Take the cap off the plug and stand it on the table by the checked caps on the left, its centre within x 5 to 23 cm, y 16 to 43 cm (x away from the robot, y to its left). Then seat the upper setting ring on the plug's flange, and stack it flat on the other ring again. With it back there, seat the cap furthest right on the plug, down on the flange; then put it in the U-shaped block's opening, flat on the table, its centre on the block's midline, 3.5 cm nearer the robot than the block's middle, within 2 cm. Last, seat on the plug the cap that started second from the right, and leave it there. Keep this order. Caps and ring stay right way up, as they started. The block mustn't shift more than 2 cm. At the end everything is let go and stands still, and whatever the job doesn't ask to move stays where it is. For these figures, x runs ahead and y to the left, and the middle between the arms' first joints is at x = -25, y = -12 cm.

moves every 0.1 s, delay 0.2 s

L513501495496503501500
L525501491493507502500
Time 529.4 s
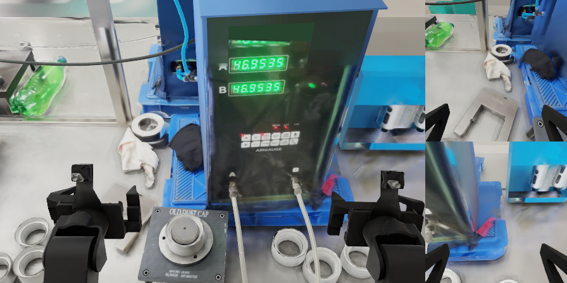C547 R564651357502537593600501498099e573675247 L450649361501536593600500499099e437675252

L548498483490513502500
L563499477486517502500
L569495476486518502500
L566493479487518502500
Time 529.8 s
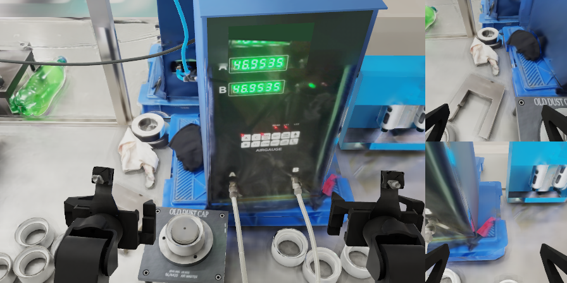C547 R564651357502537593600501498099e573675247 L464653353513554583599501484099e440675254

L551493485491514501500
L537494490495510501500e504498519
L517496495498505501500e496498512
L507495499501503501500
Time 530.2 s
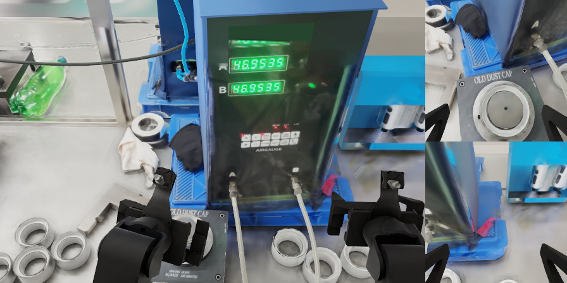C547 R564651357502537593600501498099e573675247 L483653346525566570595499467099e446676259

L498497500
L497497501
L497498501
L498498501
L498498501
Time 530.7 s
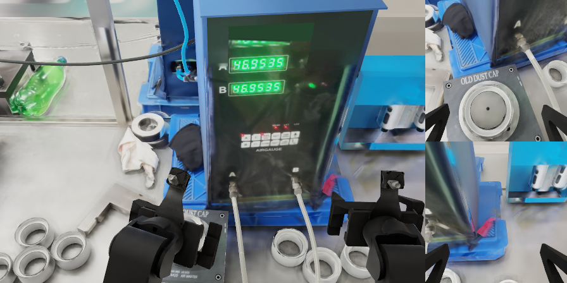C547 R564651357502537593600501498099e573675247 L487652345528567569593498464099e446676262

L499498500
hold
hold
hold
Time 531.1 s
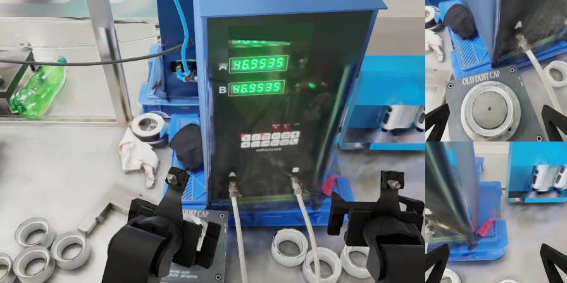C547 R564651357502537593600501498099e573675247 L487652345527567569593499464099e446675262

hold
L498507504
L497515508
L496526507
L496533504497499501500e486500488
L497531499496499501500e487500487
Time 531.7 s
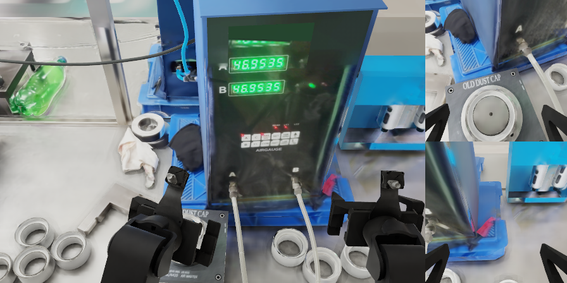C547 R564651357502537593600501498099e573675247 L487653347528564571593500463099e444675261

L499525498497501502500
L504514498
L502511497
L502508497
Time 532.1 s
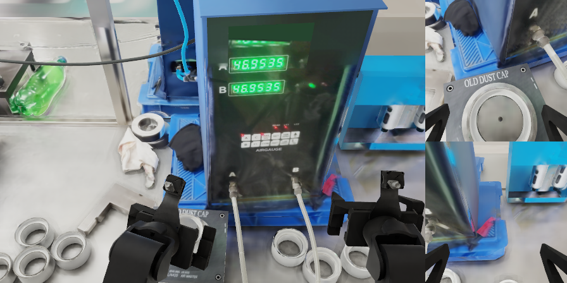C547 R564651357502537593600501498099e573675247 L485660349527565571594500465099e440675259

L502507497
L502507497
L503507497
L502506497
L501503499
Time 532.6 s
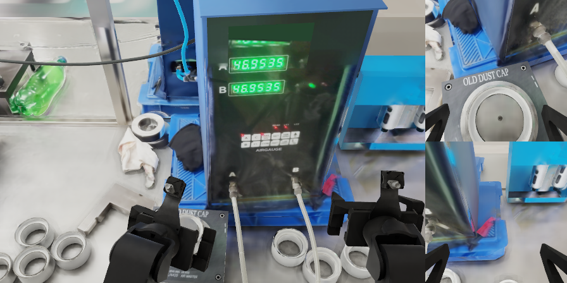C547 R564651357502537593600501498099e573675247 L485661348527566570593500464099e440675258

hold
hold
hold
hold
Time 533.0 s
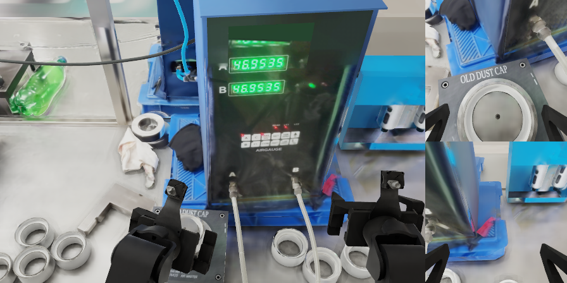C547 R564651357502537593600501498099e573675247 L485662348527566570593500464099e440675258

L501500500500500500460
L500500500500500500460
L500500500500499500460
L500500500499499500460
L500500500500500500460
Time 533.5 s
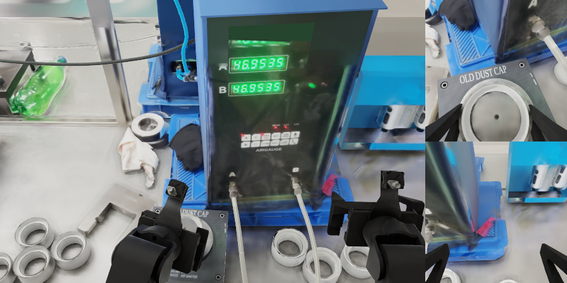C547 R564651357502537593600501498099e573675247 L485662348527566570593500464069e440675258

L500500500500500500460
L500497501502500499490
L501493503504500498490
L501490504504499498490
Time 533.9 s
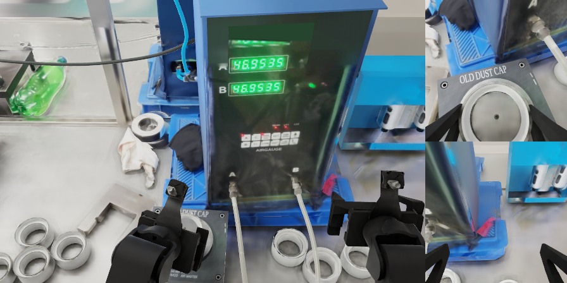C547 R564651357502537593600501498099e573675247 L485662348527566570593500464069e440675257

L501487505503499499490
L500483505504500499490
L501478504505500498490
L501472505507500497490
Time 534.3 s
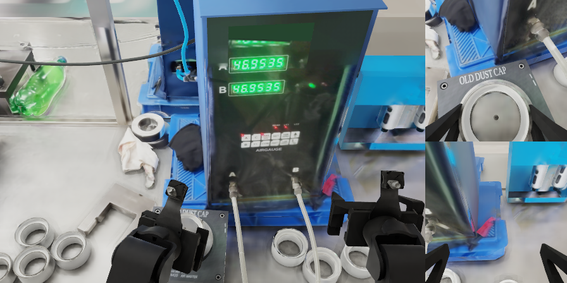C547 R564651357502537593600501498099e573675247 L485662348527566570593500464069e440675257

L501466505508500497490
L501463505509500497490
L502461504510500496490
L502458504509500496490e499497520
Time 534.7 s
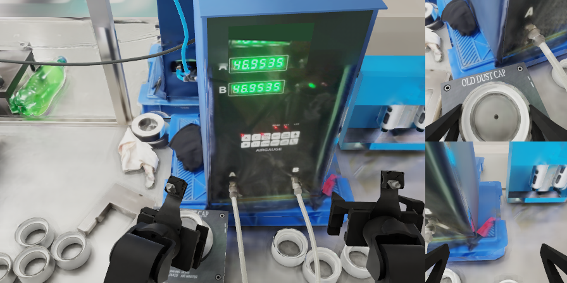C547 R564651357502537593600501498099e573675247 L485658348528564571593500463069e440675260

L502455505509500496490e500496525
L490464502508499498490
L479479495505497499490
L457493488501494500490
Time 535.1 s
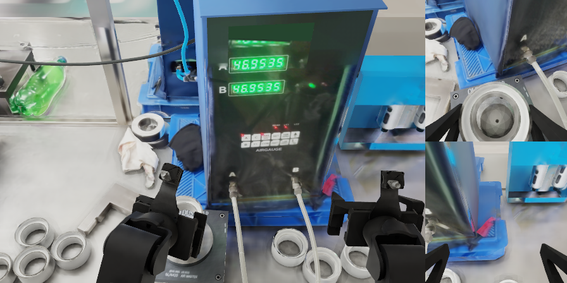C547 R564651357502537593600501498099e573675247 L485649349529560575593499464069e439674262

L439497484500491500490
L429497481501489502490e447488466
L429495481501490502490e445483464
L431500481501490503490
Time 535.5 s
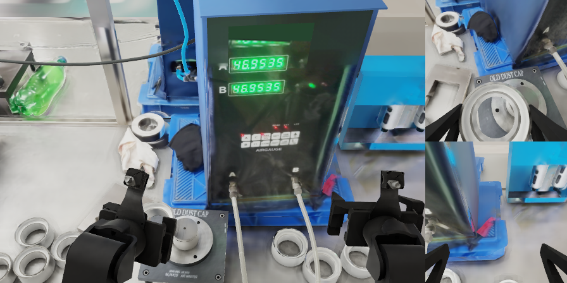C547 R564651357502537593600501498099e573675247 L470650344525562575596497471069e429673256

L431505483501488502490
L443524483499489502490
L449539486498489503490e485484452
L465554491496490501490e500492462
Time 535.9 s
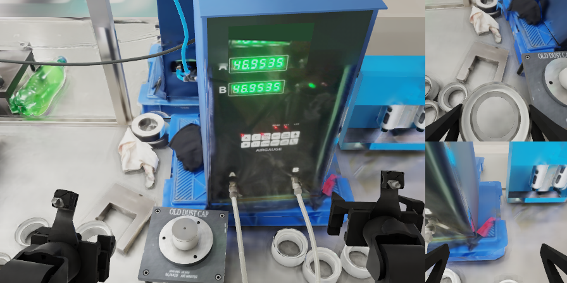C547 R564651357502537593600501498099e573675247 L445655338514564576599498484069e413666240

L474559494497491502490
L486549500499494501490
L497540500
L500523502
